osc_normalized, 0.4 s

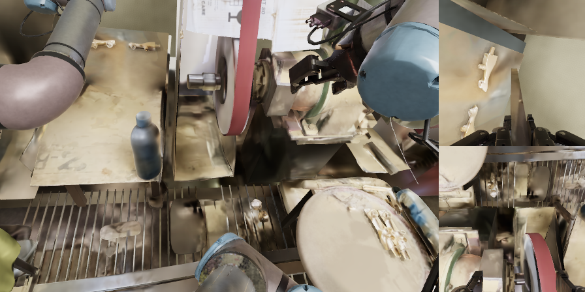R 373 -279 424, 48 2 -88, -2 100 1, 88. L 1039 303 278, 72 -9 -69, 68 32 66, 21. Camera -6 5 722, 60 -20 -77, -12 -98 15

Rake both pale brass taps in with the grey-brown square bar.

[0.000, 0.000, 0.000, 0.000, 0.000, 0.000, -1.00, -0.022, -0.004, -0.027, -0.047, 0.025, -0.015, 1.00]
